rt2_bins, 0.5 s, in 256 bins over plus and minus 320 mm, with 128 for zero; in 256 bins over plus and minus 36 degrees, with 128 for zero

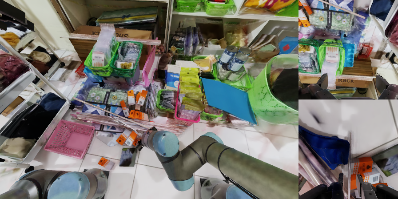R 238 67 79, 26 35 -90, -80 60 0, 26. L 440 441 551, 55 0 -84, -1 100 0, 87. Camera 77 0 750, 51 6 -86, 7 -100 -3

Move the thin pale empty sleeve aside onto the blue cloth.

0 129 129 127 128 128 128 180 128 128 128 128 128 128 1
